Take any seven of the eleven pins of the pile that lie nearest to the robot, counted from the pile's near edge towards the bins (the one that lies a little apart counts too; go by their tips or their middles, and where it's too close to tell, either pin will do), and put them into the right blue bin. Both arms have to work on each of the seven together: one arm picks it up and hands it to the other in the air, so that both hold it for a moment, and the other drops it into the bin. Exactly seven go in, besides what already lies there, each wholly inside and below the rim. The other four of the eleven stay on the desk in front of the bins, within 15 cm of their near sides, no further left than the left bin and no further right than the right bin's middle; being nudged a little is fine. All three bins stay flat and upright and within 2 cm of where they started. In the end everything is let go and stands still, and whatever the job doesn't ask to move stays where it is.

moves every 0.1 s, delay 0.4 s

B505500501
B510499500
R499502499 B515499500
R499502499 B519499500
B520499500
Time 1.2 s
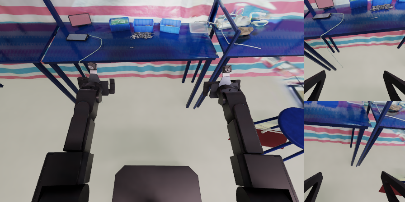C561 R579630345510554584599487496099e582606227 L442626349492550586599513502100e436606230

B520498500
B520498501
B520498501
B520498500
B520498500
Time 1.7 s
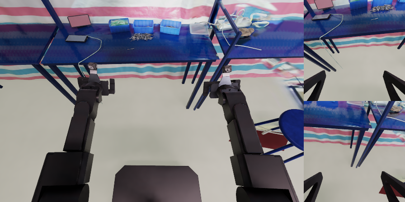C560 R573629351509554584599487498099e577606233 L436626354491550586599513503100e431606235

B520497500
B520497500
B520497500
B520497500
B520498500
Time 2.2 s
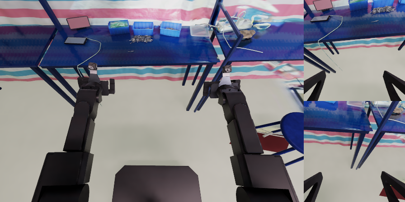C560 R577630350510554584599487496099e581606232 L441627354492550586599513502100e435607235

B520498500
B520498500
B520497500
B520497500
B520497500
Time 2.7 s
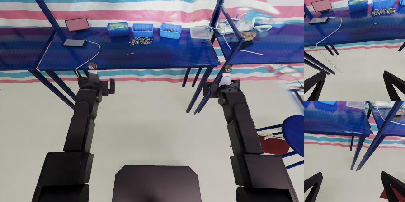C560 R574633348510554584599487497099e578610230 L438630351491550586599513502100e432610232

B521497500
B521498500
B521498500
B520498500
B520498500
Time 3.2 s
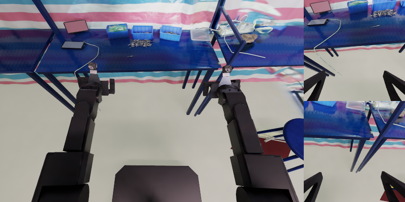C560 R577628352510554584599487497099e581605234 L441625356491550586599513502100e435605237

B520497500
B520497500
B520497500
B520497500
B520498500
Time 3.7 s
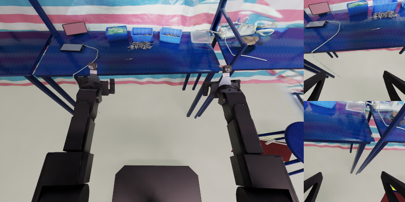C560 R578630353510554584599487497099e581606234 L441627356491550586599513502100e435607237

B520498500
B520498500
B520497500
B520497500
B520497500
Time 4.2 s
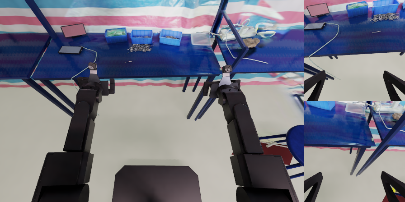C560 R574629351509554584599487498099e579605233 L438626353490550586599513503100e433605234

B520497500
B520498500
B520498500
B520498500
B520498500
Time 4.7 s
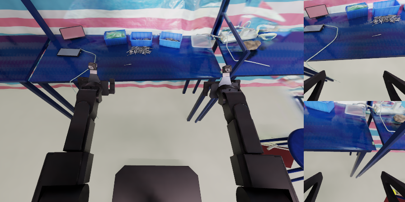C560 R575629350509554584599487498099e579606232 L439626352490550586599513503100e434606233

B520497500
B520497500
B520497500
B520497500
B520498500
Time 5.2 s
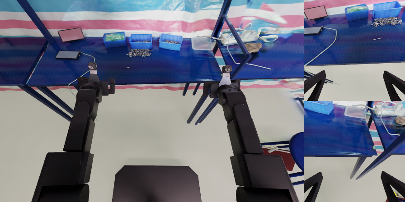C560 R579631347509554584599487497099e583608228 L443628350491550586599513502100e437608231

B520498500
B520498500
B520497500
B520497500
B520497500
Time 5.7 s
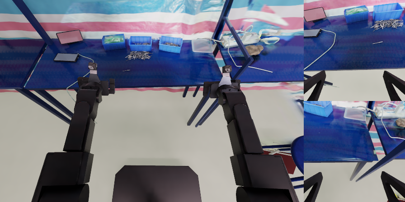C560 R576629351509554584599487497099e580606233 L439626353491550586599513503100e434606234

B521497500
B521498500
B521498500
B520498500
B520497500
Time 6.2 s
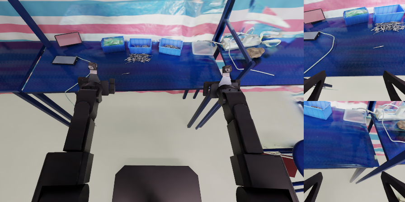C561 R574630351508554584599487498099e579606233 L438627353490550586599513504100e434606234

B520497500
B520497500
B520497500
B520498500
B520498500
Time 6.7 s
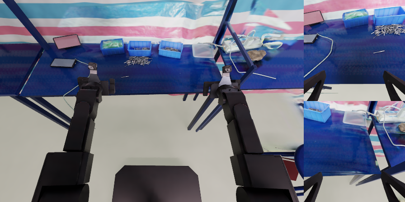C560 R578634353509554584599487497099e582610235 L442630356491550586599513502100e436610238

B520498500
B520498500
B520497500
B520497500
B520497500
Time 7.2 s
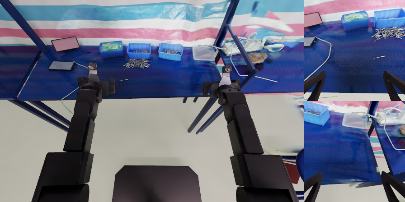C560 R574630352509554584599487497099e578606234 L438627356491550586599513502100e432606237

B520497500
B520498500
B520498500
B520498500
B520497500
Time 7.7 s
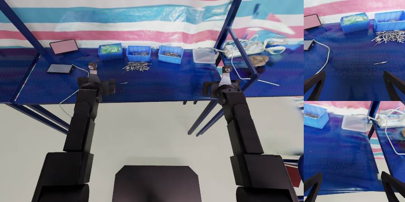C560 R575629351510554584599487497099e578605233 L438625355492550586599513502100e432605236

B520497500
B520497500
B520497500
B520498500
B520498500
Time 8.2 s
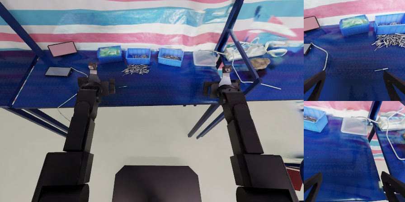C561 R576630349508554584599487498099e581607231 L439627350490550586599513504100e435607231

B520498500
B520497500
B520497500
B520497500
B520497500
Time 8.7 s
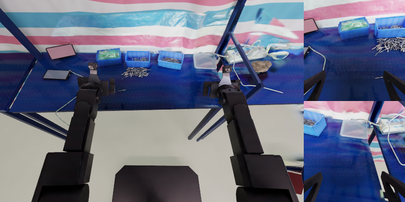C560 R574630352510554584599487497099e578607234 L438627356491550586599513502100e432607237

B520498500
B520498500
B521498500
B521498500
B521497501
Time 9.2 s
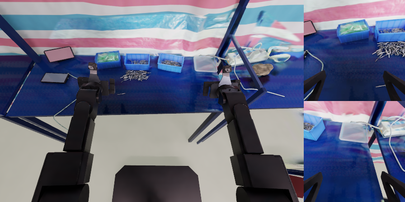C561 R574630350509554584599487497099e579606232 L438626353491550586599513503100e433606234

B520497500
B520497500
B520497500
B520498500
B520498500
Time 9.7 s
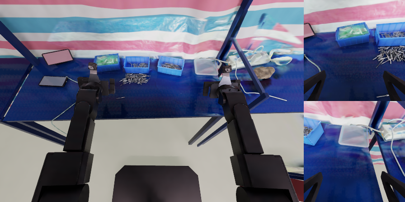C561 R576629349509554584599487497099e580605231 L440625352491550586599513503100e434605233

B520498500
B520497500
B520497500
B520497500
B520497500
